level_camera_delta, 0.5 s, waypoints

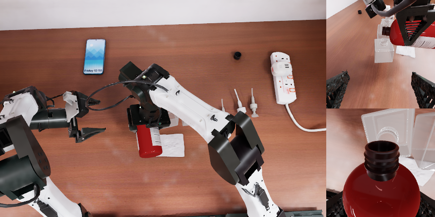R -60 796 273, -15 97 -17, 97 18 18, 65. L -205 777 305, 88 42 21, 24 -1 -97, 86. Camera 899, -1 92 39, 100 1 0

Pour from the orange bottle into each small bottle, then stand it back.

R494495498498499502489 L500500500500500500501
